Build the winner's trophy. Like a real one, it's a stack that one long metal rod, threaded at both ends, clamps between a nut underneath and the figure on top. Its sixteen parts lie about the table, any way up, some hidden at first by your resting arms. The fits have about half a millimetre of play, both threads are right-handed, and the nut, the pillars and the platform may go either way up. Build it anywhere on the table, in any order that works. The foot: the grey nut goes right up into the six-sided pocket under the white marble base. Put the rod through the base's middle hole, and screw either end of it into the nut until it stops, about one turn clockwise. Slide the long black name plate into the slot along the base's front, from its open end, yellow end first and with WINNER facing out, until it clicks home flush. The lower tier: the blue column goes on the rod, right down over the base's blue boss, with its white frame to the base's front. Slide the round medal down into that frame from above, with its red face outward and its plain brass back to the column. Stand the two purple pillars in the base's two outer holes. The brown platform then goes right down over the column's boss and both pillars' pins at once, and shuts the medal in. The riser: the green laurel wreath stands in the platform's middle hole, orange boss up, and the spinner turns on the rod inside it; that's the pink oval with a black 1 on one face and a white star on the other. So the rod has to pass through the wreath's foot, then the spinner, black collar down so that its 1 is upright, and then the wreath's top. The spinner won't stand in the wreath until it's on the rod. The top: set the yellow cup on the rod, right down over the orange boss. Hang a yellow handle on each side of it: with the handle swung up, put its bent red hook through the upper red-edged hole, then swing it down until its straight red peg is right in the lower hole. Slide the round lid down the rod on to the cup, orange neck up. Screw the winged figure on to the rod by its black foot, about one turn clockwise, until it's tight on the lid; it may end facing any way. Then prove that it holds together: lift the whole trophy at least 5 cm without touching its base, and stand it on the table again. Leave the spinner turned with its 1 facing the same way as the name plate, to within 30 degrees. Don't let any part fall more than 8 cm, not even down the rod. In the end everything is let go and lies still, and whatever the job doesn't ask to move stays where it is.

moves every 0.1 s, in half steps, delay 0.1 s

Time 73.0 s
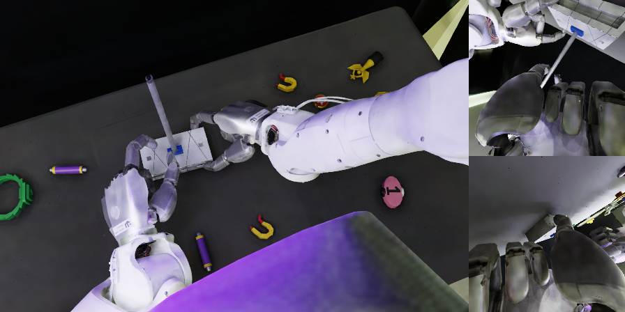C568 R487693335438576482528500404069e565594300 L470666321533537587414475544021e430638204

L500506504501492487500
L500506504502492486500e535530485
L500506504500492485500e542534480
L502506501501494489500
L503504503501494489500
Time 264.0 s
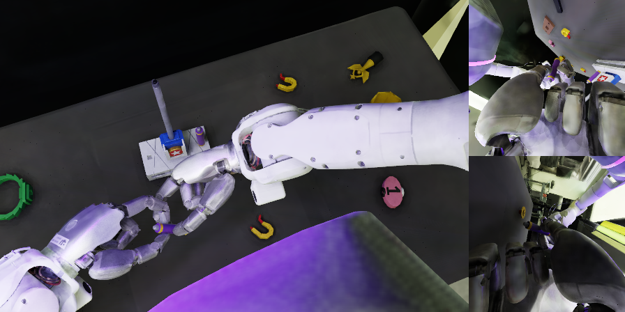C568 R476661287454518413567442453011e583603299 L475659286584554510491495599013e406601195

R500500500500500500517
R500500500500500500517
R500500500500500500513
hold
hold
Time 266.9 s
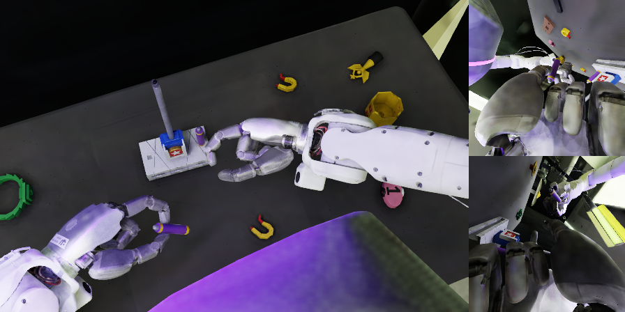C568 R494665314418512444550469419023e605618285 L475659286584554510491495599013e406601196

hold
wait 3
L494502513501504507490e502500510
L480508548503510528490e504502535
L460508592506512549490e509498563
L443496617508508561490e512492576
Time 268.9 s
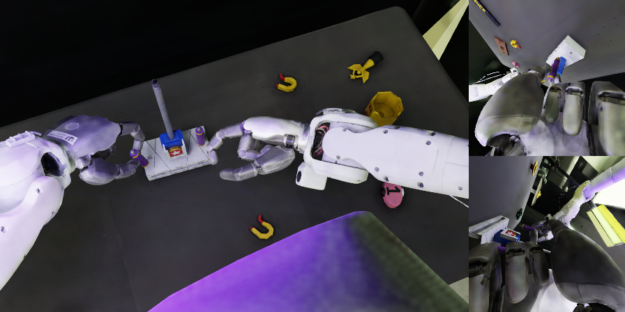C568 R494665314418512444550469419023e605618285 L459672324532595502499498600013e414601224

L504534539495496520490e534504551
L503512517499498508490e515502520
L500502504
hold
hold
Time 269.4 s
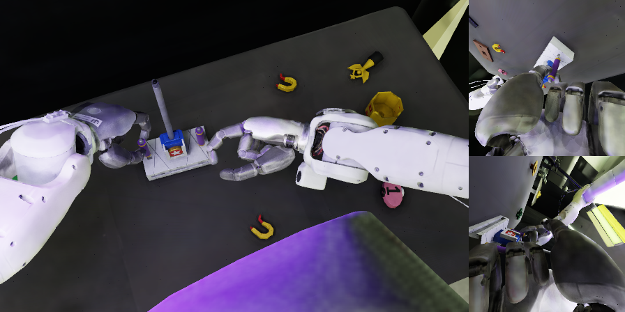C568 R494665314418512444550469419023e605618285 L459675328526597501497499600013e419602231

hold
L500504500499500497490
L502506501
L504506500
L503506499
L501506498
L501506498
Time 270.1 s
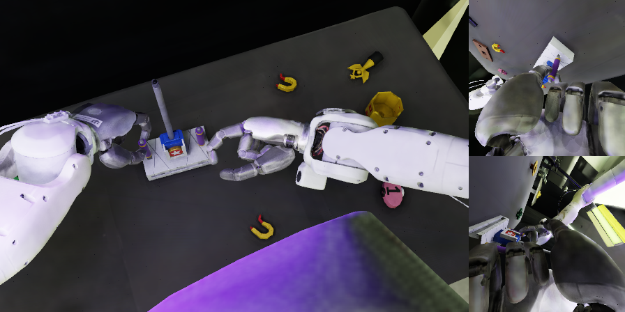C568 R494665314418512444550469419023e605618285 L460676328526596501497500600013e420602232

L502506501
L502506501
L501504498
L501504498
L500506500
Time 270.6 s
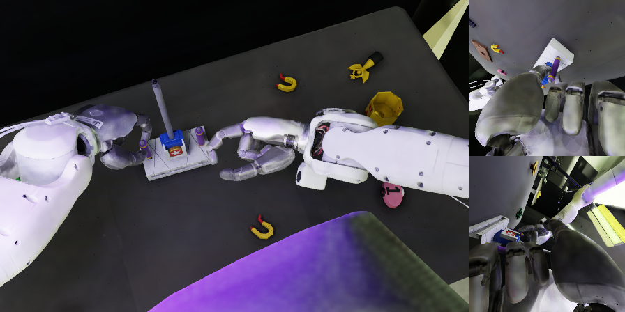C568 R494665314418512444550469419023e605618285 L460677328526596501497500600013e420603232

L500506500
L503506499
L503506499
L500506500
L500506500
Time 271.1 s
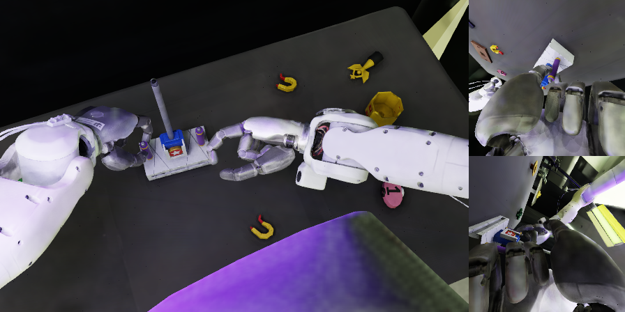C568 R494665314418512444550469419023e605618285 L460679328527596501497500600013e421603232

hold
hold
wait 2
L500500500501500498515
L500500500501500498515
L501502498500500500513
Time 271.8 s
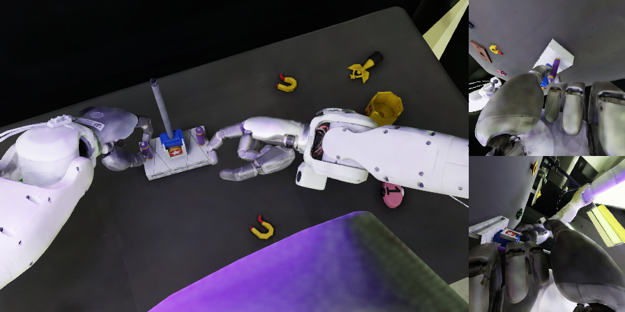C568 R494665314418512444550469419023e605618285 L460679328527596501497499600021e421604232

hold
hold
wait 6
L494482499
L489462499502502501500
L485446500511506505500
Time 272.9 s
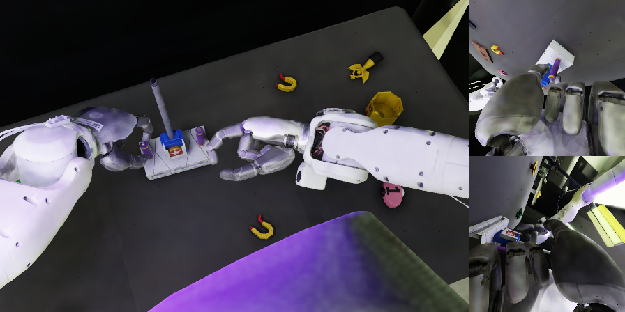C568 R494665314418512444550469419023e605618285 L459676328527596502498499600023e419602231

L482440496517510510500
L482452496519512511500
L486464496521514512500
L491478496516510509500
L495484498511506505500
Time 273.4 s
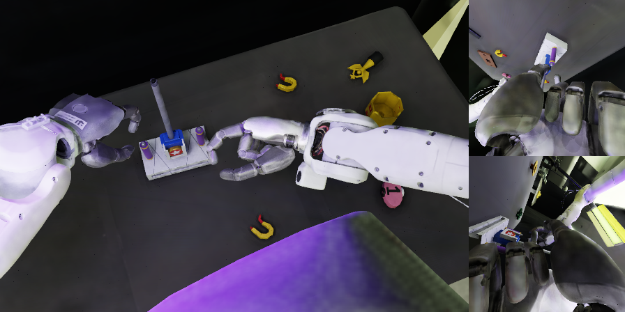C568 R494665314418512444550469419023e605618285 L455665327519597515509483598023e414597226

L498492499505504502500
hold
hold
hold
R500476500500500500540
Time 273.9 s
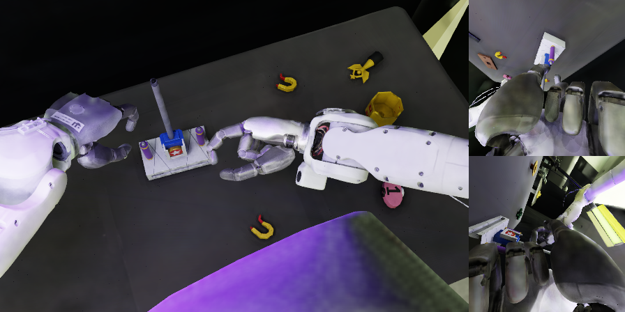C568 R494664314418512444550469419033e606617285 L455663327518597517511480597023e413596224

R500450500500500500540
R501466503500502500523
R502492501500502500506
hold
hold
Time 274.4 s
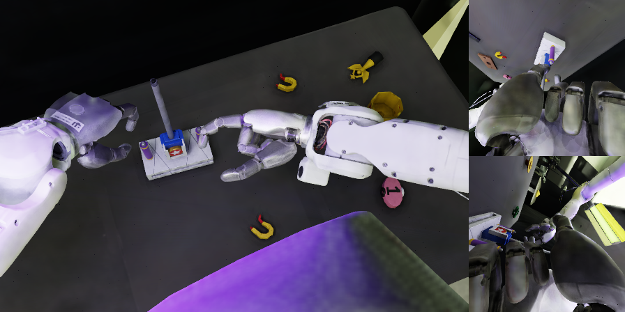C568 R494658314418512444550469419064e608615285 L455663327518597517511480597023e413596224

hold
R502504501e500498500
R505508498503500497500e501494503
R511514496508498493500e505486504
R518522495512498488500e508480506
R527530495516498485500e510474507
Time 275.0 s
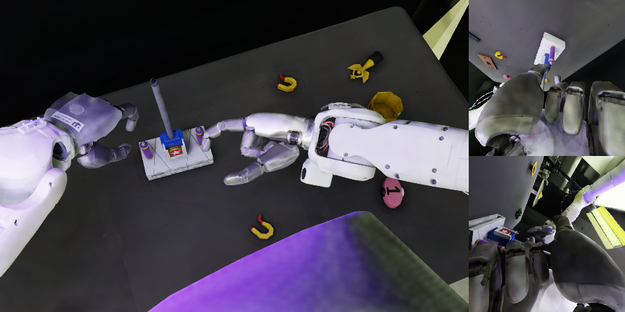C568 R496662313419519445549470418064e609612286 L455663327518597517511480597023e413596224

R536536494516498483500e513470506
R544540496519498482500e515464505
R554542496523498479500e518460504
R563542498523498479500e522458501
R572542500521500479500e523456497
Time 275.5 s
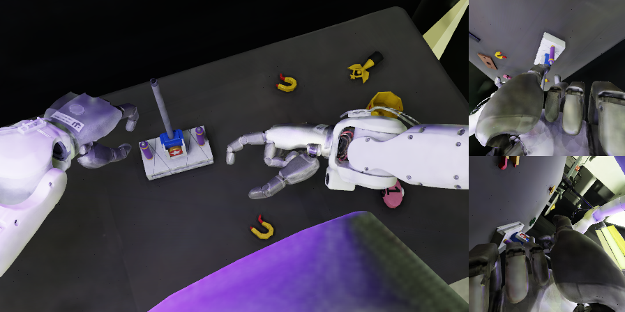C568 R509673311426543449546477414064e613603287 L455663327518597517511480597023e413596224

R582540498521502479500e527454495
R589536499522502481500e529456489
R592532496521502483500e529458485
R595528490518504484500e531460481
R592522487517506486500e531462479
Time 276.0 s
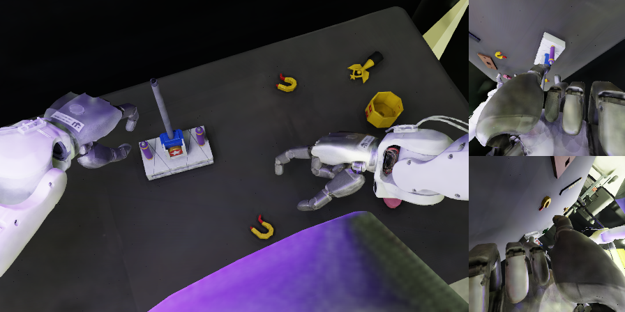C568 R533683309434564460541486410064e621592284 L455663327518597517511480597023e413596224

R587518482516506490500e531468475
R582514478515506491500e530472472
R575510470511508494500e529476469
R563506467510508498500e527482469
R552502462507508499500e525486470
